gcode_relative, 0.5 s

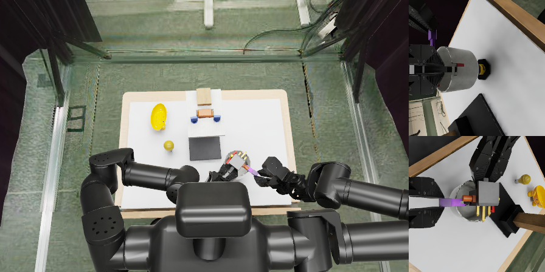R 251 -209 164, 31 38 -87, 77 -64 0, 16. L 278 -103 169, 54 -46 -71, 65 76 0, 12. Camera 3 16 1334, 34 -1 -94, -2 -100 1

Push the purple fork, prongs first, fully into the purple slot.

T1 G91 G1 X-3.3 Y5.4 Z-1.3 A-1.0 B0.9 C-0.6 S0.0
T2 G91 G1 X0.0 Y0.0 Z0.0 A0.0 B0.0 C0.0 S0.0
